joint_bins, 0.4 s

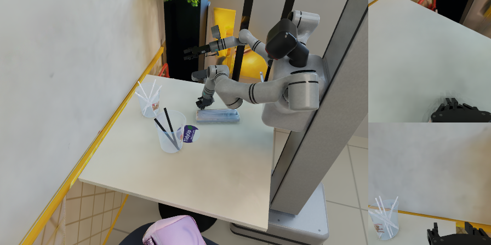R joints 9 114 -57 -86 -110 -52 122, 510 -326 199, 92 26 -30, 27 -96 -1, 64. L joints -77 -124 127 49 128 60 -193, 363 -117 22, 21 -28 -93, -81 -59 0, 8. Camera 166 910 963, 20 -67 -71, -96 -28 0

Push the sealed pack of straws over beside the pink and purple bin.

128 128 128 128 128 128 128 255 158 158 146 176 118 136 131 28
